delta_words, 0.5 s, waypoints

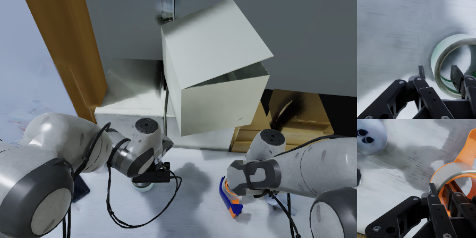R 292 924 399, 0 100 0, -93 0 -35, 14. L -65 944 442, 1 100 0, -100 1 -2, 41. Camera 996, 3 79 61, 100 -4 0

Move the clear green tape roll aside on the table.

R right 61 down 14 away 14 ccw 10 close 13 L left 1 down 26 away 2 tipaway 0 close 4
